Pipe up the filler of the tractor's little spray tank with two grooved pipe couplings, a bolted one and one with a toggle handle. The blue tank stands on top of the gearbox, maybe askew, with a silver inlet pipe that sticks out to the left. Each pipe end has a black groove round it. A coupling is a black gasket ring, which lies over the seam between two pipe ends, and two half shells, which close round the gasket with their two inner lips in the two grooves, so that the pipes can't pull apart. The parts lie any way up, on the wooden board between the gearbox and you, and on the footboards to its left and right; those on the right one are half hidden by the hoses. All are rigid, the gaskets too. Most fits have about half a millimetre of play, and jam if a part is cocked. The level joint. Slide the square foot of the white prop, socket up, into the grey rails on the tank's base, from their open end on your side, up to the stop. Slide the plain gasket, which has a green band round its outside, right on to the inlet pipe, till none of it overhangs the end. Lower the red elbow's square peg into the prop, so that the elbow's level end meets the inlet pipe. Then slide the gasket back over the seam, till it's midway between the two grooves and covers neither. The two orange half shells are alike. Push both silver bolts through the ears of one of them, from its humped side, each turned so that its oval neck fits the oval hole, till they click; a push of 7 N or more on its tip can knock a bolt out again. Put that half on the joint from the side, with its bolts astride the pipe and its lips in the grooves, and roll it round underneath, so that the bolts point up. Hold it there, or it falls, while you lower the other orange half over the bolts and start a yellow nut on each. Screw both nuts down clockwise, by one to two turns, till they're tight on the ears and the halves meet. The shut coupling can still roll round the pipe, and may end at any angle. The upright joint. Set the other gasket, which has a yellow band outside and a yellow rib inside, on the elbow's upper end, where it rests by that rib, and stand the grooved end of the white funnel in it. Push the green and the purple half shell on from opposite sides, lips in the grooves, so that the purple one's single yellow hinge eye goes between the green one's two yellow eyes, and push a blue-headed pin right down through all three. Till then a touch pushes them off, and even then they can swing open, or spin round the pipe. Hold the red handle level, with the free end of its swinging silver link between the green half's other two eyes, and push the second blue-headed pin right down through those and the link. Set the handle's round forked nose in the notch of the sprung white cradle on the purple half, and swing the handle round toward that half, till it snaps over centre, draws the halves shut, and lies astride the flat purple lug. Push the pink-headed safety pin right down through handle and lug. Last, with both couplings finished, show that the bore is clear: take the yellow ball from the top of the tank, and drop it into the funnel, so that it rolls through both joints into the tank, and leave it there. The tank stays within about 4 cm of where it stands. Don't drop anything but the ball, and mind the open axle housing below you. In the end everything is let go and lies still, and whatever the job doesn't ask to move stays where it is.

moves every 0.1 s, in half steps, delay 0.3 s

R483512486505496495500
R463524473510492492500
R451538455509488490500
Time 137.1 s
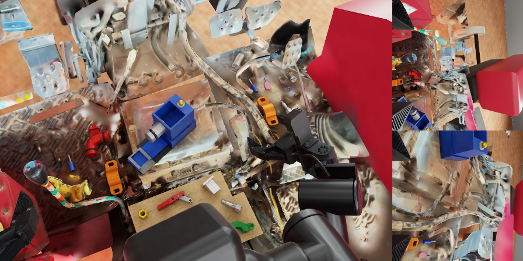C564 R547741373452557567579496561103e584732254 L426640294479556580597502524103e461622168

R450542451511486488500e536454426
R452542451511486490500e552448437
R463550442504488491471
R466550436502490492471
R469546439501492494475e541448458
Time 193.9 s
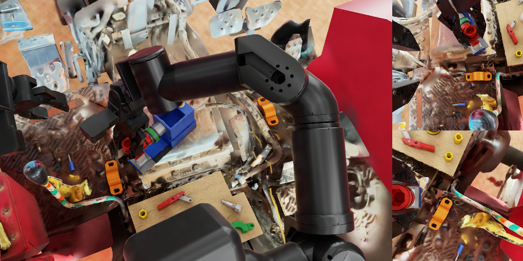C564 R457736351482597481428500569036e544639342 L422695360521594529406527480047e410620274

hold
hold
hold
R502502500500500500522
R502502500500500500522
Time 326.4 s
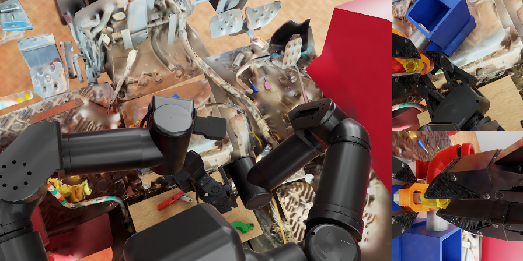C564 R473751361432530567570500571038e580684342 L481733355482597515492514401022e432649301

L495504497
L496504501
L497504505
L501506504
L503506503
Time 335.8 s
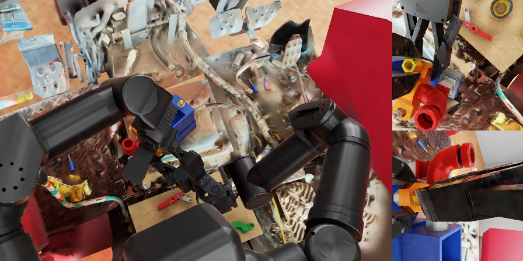C564 R473751361432530567570500571038e580684342 L479736355493597521416483552023e430646300

hold
hold
hold
hold
L500502498498500500507
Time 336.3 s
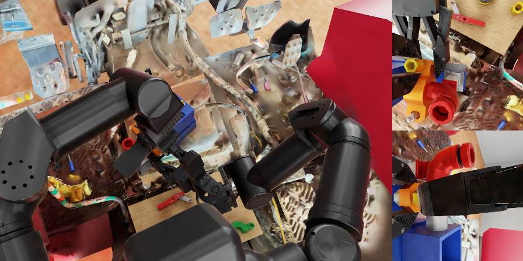C564 R473751361432530567570500571038e580684342 L480736356493597522424481562023e433648301

L500500498498500500507
L502502500499500498506
hold
Le500494498
Le500492498
L498498501
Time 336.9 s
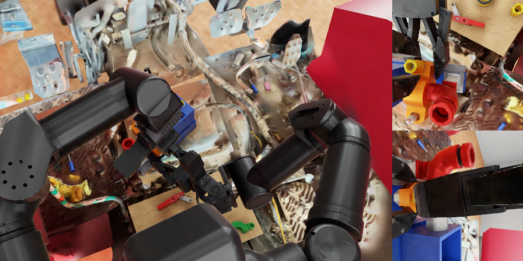C564 R473751361432530567570500571038e580684342 L480736355494598521424482562029e433649301

L500498498502490499500
L503496497501476494500
L494498499502448490500
L494500501504426484500
L490502498504420483500
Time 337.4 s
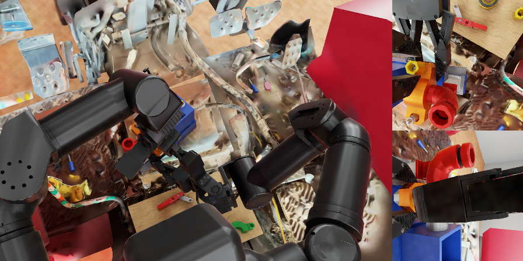C564 R473751361432530567570500571038e580684342 L481736355494598521419483555029e431648300

L493502496504420483500
L493504494504420483500
L496506493504420483500
L500504492504420483500
L502502492505420481500e487498493
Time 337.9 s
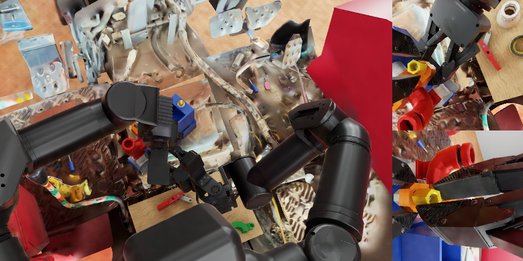C564 R473751361432530567570500571038e580684342 L480735356493597522401497485030e421648296

L502502492505420481500e499496498
L497500497506422485500
L504498499506422483500
L509502496507422481500
L511504497507422481500
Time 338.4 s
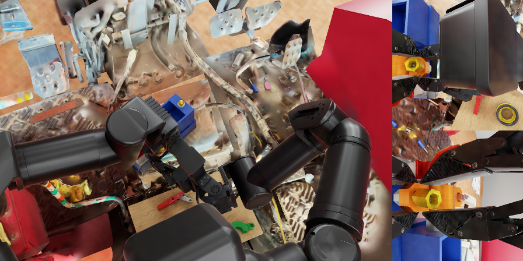C564 R473751361432530567570500571038e580684342 L479735356493598521441513421030e417651295

L512504495504422483500e541546524
L514504495503444486500e537534519
L512500501504468491500
L506500501501486496492
L504502499500496500492
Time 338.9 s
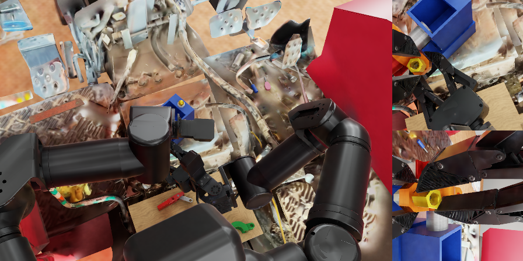C564 R473751361432530567570500571038e580684342 L479736355493598521507521403030e423659299

L500500502502500500494
hold
hold
hold
hold
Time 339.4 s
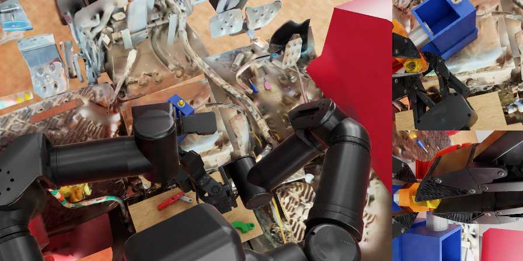C564 R473751361432530567570500571038e580684342 L480736355494598521513522403023e424660300

L498502501498534508500
L498502501496570516500
L483496502497580522500
L481494504497578522500e481420475
L482492506497578522500e491434479
L481490510499578522500
L483492512499578520500
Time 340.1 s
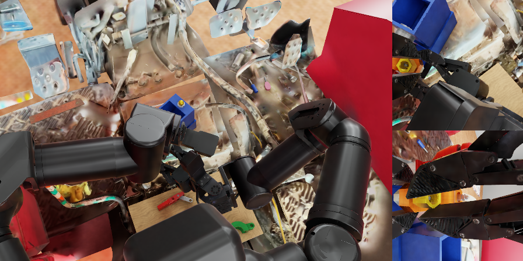C564 R473751361432530567570500571038e580684342 L483737354496598520456516412023e420650297

L486494515498578518500
L490494516498578518500
L492494517498578518500
L496494516498578516500
L499494514498578516500
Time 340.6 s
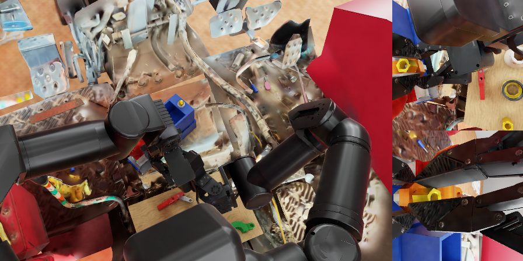C564 R473751361432530567570500571038e580684342 L480737353494598520405501467023e421642295

L500494510498580518500
L502494511498580518500
L507496506496580517500
L507496506496578517500
L512500503496542507500
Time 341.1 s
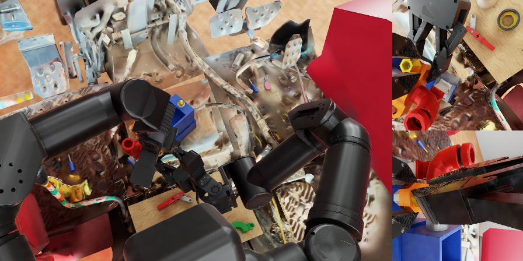C564 R473751361432530567570500571038e580684342 L479737355494598521410485542023e429644298

L516506504497506495500
L508504500e498494500
Le500484498
hold
hold
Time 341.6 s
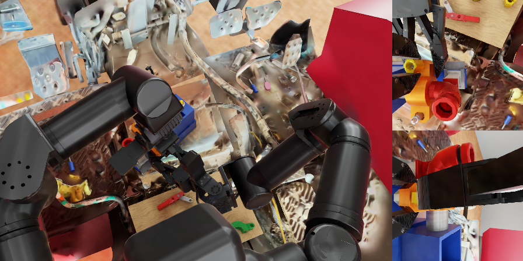C564 R473751361432530567570500571038e580684342 L480737355494598521431481569023e433654302

hold
hold
hold
L500500500500500500507
L500500500500500500507
L500500500500500500506
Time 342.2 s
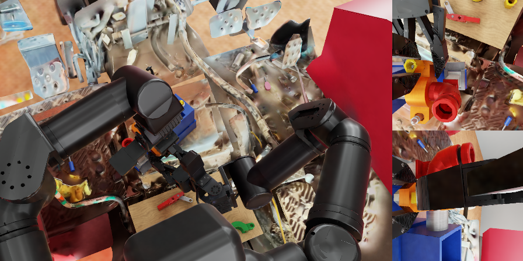C564 R473751361432530567570500571038e580684342 L480736355494598521431481569023e433653302

hold
hold
hold
hold
L500500500500488498500
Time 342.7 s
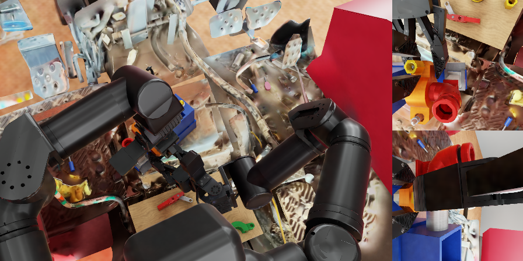C564 R473751361432530567570500571038e580684342 L480736355494598521431481569029e432652302

L500498500501476494500
L493498502505448489500
L494500501506426485500
L488502497502420484500e448484477
L491502496502420484500e448492477
L493502496504420484500
L494504492504420483500
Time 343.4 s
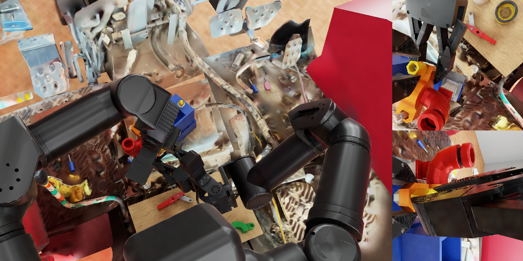C564 R473751361432530567570500571038e580684342 L481736356495598522404489525030e425651299

L496504491505420481500
L500502492503420480500
L502502492503420480500e493500496
L504504493505422481500e505496503
L499500496506422485500
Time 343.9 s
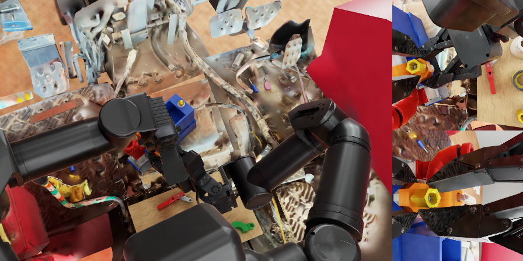C564 R473751361432530567570500571038e580684342 L480736356494597522413506451030e416652295

L506500493504422483500
L512502493503422480500
L514504491503422480500
L516504494502434482500e538540522
L516506494502446484500e537540517
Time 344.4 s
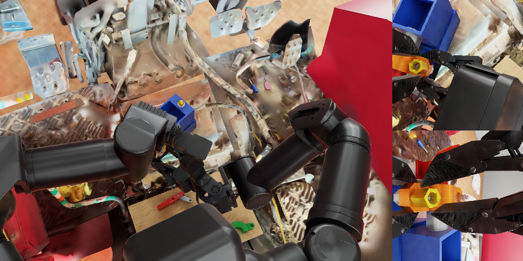C564 R473751361432530567570500571038e580684342 L478736356493597522474520406030e418656296

L511500498502470492492
L512504495499494496492
L504500501500500498494
hold
hold
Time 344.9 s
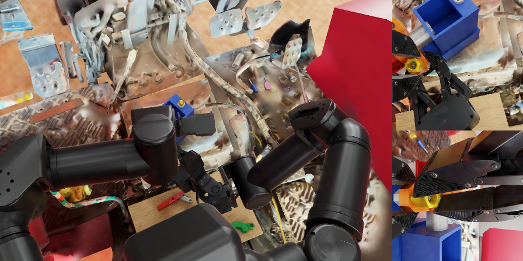C564 R473751361432530567570500571038e580684342 L480736355494597522513523404025e425664300

hold
hold
L500500500496536507500
L500500500494570515500
L484496500497580522500
L483496504499580522500
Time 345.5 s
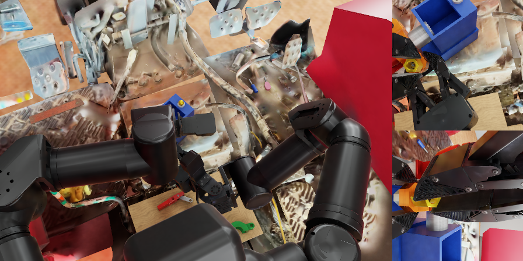C564 R473751361432530567570500571038e580684342 L482737355496598521503522402023e423661299

L483496504497580522500
L484496506497578522500
L486496509497578520500
L487496509498578518500e511466497
L489496512498578518500e520470501
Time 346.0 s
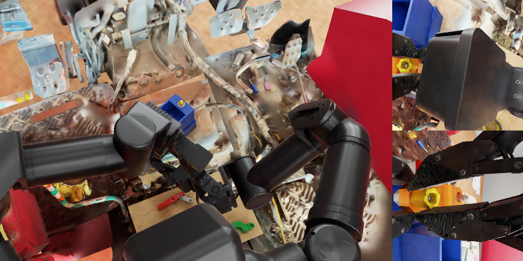C564 R473751361432530567570500571038e580684342 L482737354495598520430511429023e418648295

L491494512499578520500
L495496513500578518500
L498498508498580518500
L501498506495580519500
L502496507495580519500
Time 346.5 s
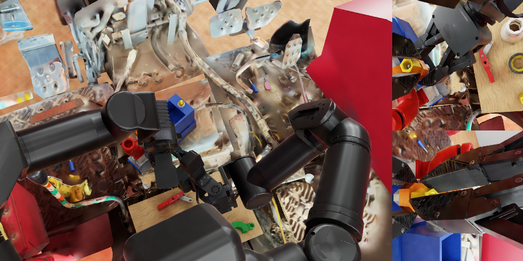C564 R473751361432530567570500571038e580684342 L480737354495598521400495497023e423643296

L507496506496580517500
L508498502496580517500
L510500500498544510500
L515506499499508498500
L507504498
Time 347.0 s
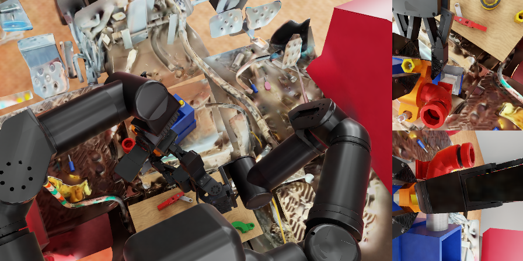C564 R473751361432530567570500571038e580684342 L478736355492597522429479567023e433644300

hold
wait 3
L500500500498500500507
L500500500498500500507
L502502500500500500505
hold
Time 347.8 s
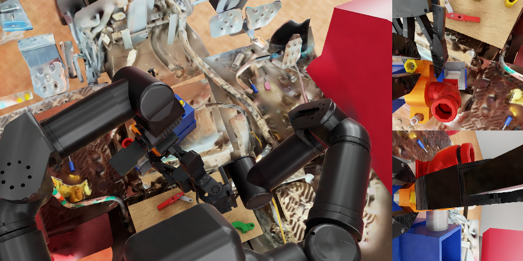C564 R473751361432530567570500571038e580684342 L480737355494598521431481570024e433651302

hold
hold
hold
L500500502500488498500e497482495
L500500500501476494500e493474494
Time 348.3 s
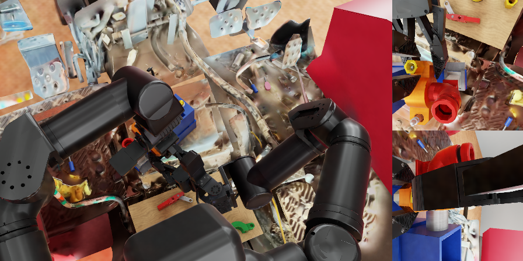C564 R473751361432530567570500571038e580684342 L480737355494598521431481570029e433652302

L493498502504448491500
L492498500506426485500
L490500498504420484500
L491502494502420482500
L491502494502420482500
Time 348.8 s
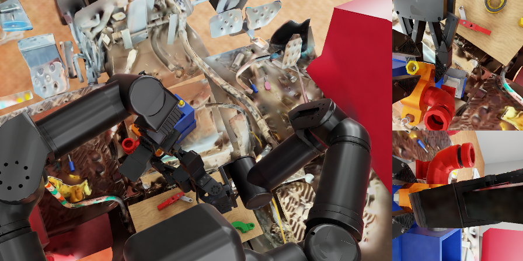C564 R473751361432530567570500571038e580684342 L481737356495597522409486540030e428650300

L494504492502418482500
L498504491504420483500
L500504490504420483500e478502489
L501504488503422480500e491498494
L499500494504422483500
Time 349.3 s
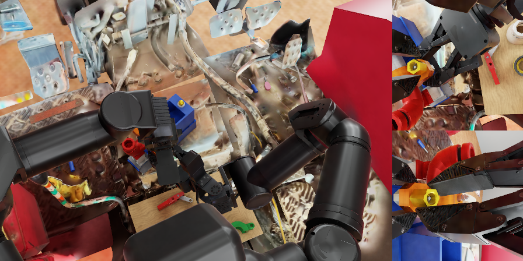C564 R473751361432530567570500571038e580684342 L480736357494597523407502464030e418651295

L499500494504422483500
L508502492505422481500
L511504490503422480500
L513504491503422480500e538536523
L514504491502434482500e538538522
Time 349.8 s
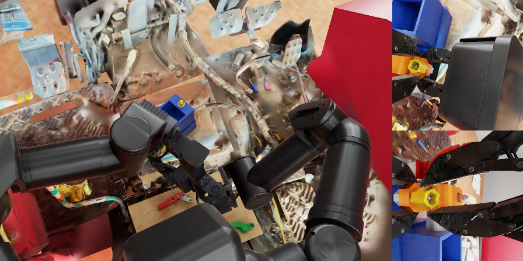C564 R473751361432530567570500571038e580684342 L478736356493597523459518410030e417655296

L514500495501446486500
L512504495500470490492
L512506495497494495492
L505502497499500498494
hold
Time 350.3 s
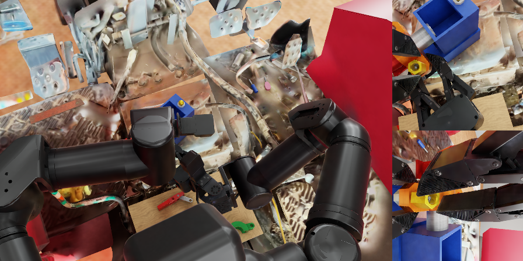C564 R473751361432530567570500571038e580684342 L479737356493597522514523404028e424663300

hold
hold
L502500499496536507500
L502500499494570515500
L495498497495582521507
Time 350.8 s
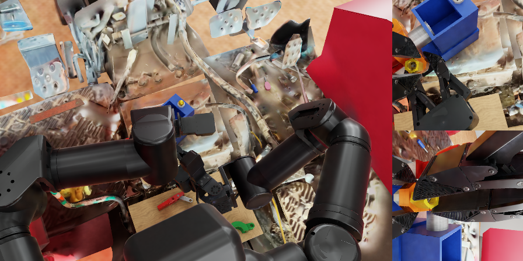C564 R473751361432530567570500571038e580684342 L480737356494597522514523404025e423662299

L479496503499578522500
L480496505499580520500e483434477
L482496508497578520514e494444482
L481494512499576522500
L483496510497578520496
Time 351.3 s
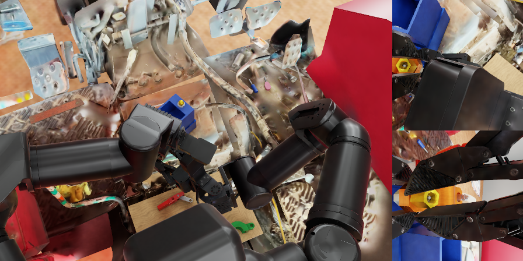C564 R473751361432530567570500571038e580684342 L482738354496598521443515419023e419650296

L490498508495578519490
L491498510497576520490
L496498509498578518500
L498498510496580517500
L500496508496580517500
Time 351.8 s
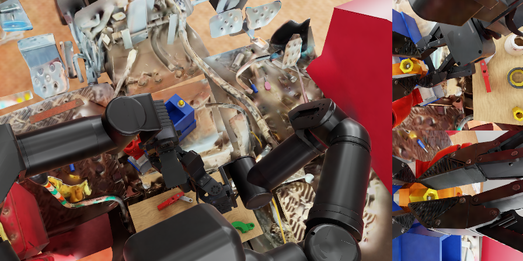C564 R473751361432530567570500571038e580684342 L480738354494598521402498481025e422643295

L502496509498578518500
L504496509498578518500
L506498508496580517500
L511498505498544508500
L516506502497506495500
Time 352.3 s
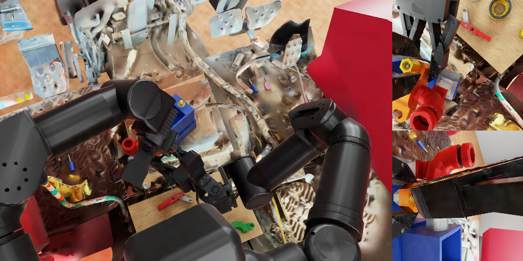C564 R473751361432530567570500571038e580684342 L478737355493598521418482555024e431644299

L506502501
L504502501e500488498
L504502499e499482496
Le501478496
hold
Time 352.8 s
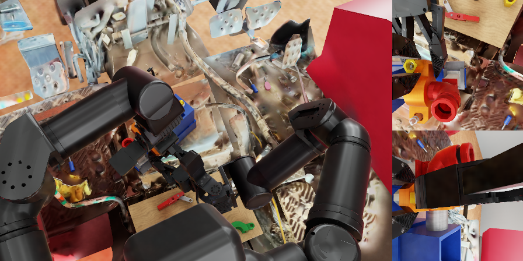C564 R473751361432530567570500571038e580684342 L479737355493597521431480570023e433653302

hold
Le500484498
Le501478496
Le501476496
Le501478496
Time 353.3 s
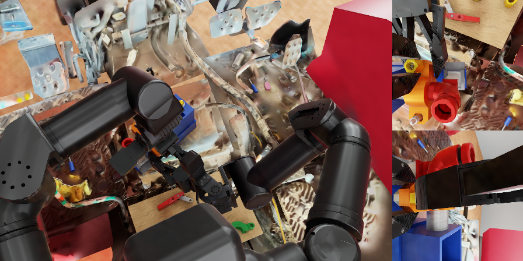C564 R473751361432530567570500571038e580684342 L480737355494597521431480569022e433653302

Le501478496
L500500500500500500508
L500500500500500500508
L500500500500500500506
hold
L497498503
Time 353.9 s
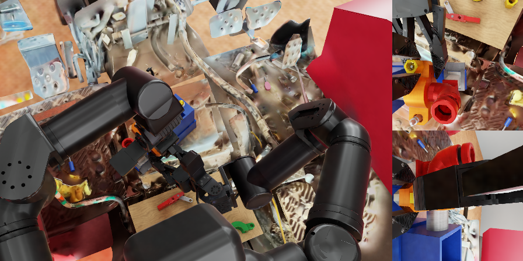C564 R473751361432530567570500571038e580684342 L480737355494598521431481569028e433653302

hold
hold
L500502500513502491500
L500502500525506481500
L493504494516504485500
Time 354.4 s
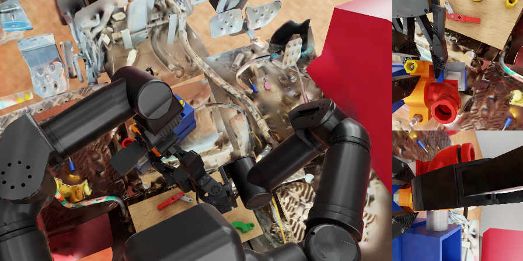C564 R473751361432530567570500571038e580684342 L480737355494598521431481569030e431654301

L496504493503500495500e474496488
Le497486497
L496496501
L498498500
hold
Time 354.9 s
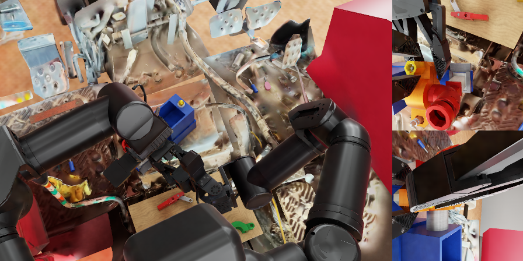C564 R473751361432530567570500571038e580684342 L480738355503595532430479569030e421657298

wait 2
L500500500500500500470
L500500500500500500470
L500500498498500500479
L500500498498500500479
L500500498500500500479
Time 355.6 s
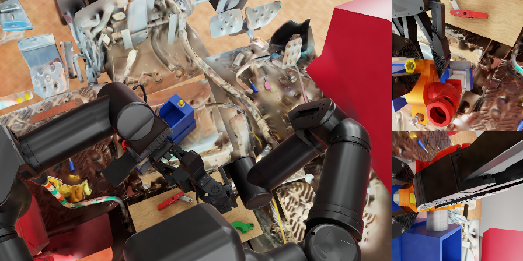C564 R473751361432530567570500571038e580684342 L480737356502595532431478569022e421656298

L500502498498512501490
L500502498495524503490
L502500499495526503490
L502500499495526503490e507466498
L502500499495528503490e505450495
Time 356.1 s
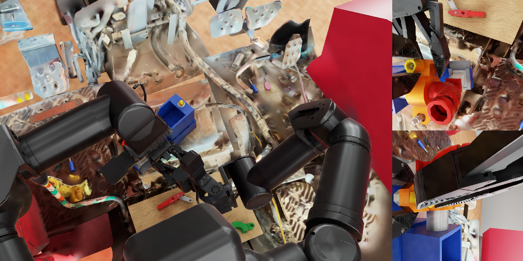C564 R473751361432530567570500571038e580684342 L479737356504595530437479575022e422655298

L500500500497530505490
L500500498497528505490
L500500498497528505490e508460494
L500500498497528505490e508456492
L500500500497528505490
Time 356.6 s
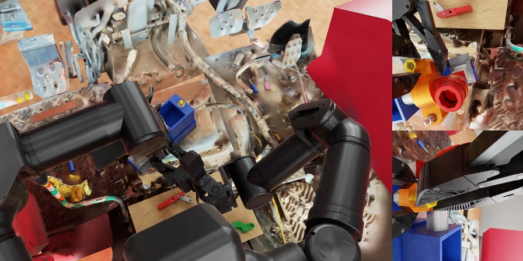C564 R473751361432530567570500571038e580684342 L480737355508597525458481589022e423649297

L502502500497528505490
L502502500497528505490
L502502500497530505490
L502502499497530503490
L502502499497528503490
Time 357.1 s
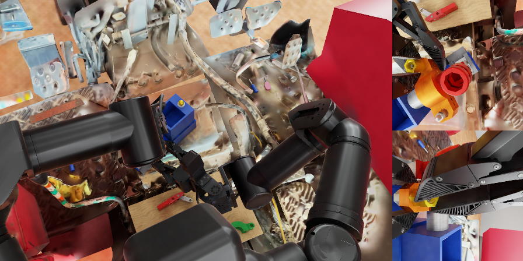C564 R473751361432530567570500571038e580684342 L479737355510598518482483597022e424641296

L502502499495528503490
L502502500495528505490
L502502500495528505490
L502502500497528503490
L502502500497528503490e494508501
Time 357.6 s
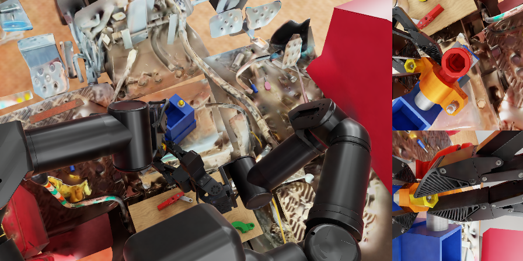C564 R473751361432530567570500571038e580684342 L479737355510599512509487599022e424638295

L502502499495528503490e493512502
L502502499495526503490
L502502499495528503490
L502502500495528503490
L500500500500500500490
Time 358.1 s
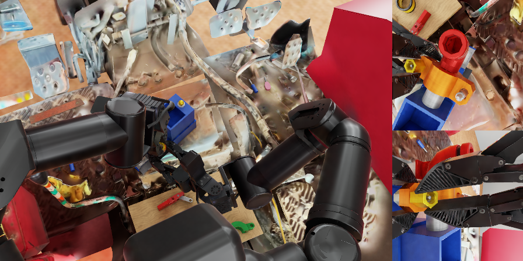C564 R473751361432530567570500571038e580684342 L479737355508599506534492594022e424638294

L500500500500500500490
L500500500500508500490
hold
hold
hold
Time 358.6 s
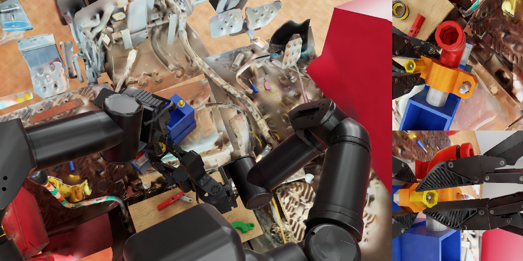C564 R473751361432530567570500571038e580684342 L479737355507600504543493590022e424638295

hold
R500500498500500498514
R500500498500500498509
R500500500500500498507
R499502496
R499500496
R499502496
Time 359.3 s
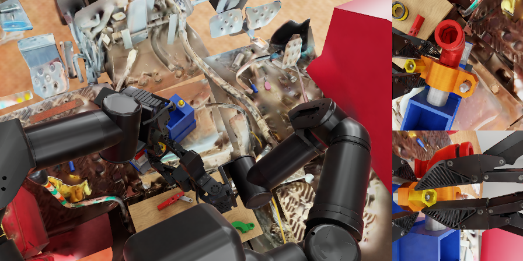C564 R473751362433530567570499571045e580684342 L479737355508600504544493590022e424638294

hold
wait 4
R508496492
R516492485
R526490477
R531486475
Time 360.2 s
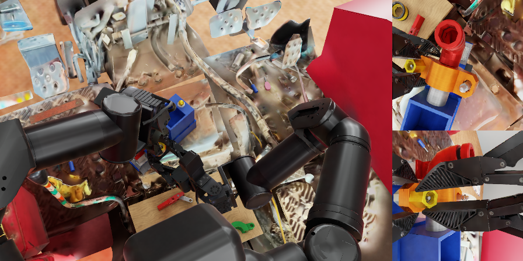C564 R473750360432531567570499571045e581683341 L479737355508600504544493590022e424638294

R527488465492498492500
R522490458486496482500
R506490450481492477500
R495496443479492474500
R484496437479490476494
